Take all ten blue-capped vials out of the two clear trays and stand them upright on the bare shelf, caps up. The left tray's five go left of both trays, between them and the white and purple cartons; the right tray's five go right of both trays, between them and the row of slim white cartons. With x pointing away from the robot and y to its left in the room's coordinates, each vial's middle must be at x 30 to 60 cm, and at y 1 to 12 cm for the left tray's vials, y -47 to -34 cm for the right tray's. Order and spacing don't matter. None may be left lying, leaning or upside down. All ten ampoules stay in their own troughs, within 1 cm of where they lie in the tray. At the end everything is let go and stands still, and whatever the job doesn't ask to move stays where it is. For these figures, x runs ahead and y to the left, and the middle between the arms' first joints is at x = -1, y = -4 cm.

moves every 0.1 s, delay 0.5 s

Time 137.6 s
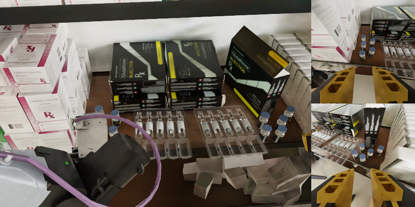C545 R588618344458555573587501549030 L466618335483551585598502518033

hold
hold
hold
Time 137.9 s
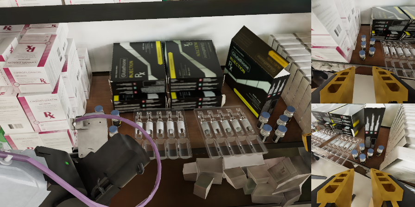C545 R588618344458555573587501549030 L466618335483551585598502518033

done
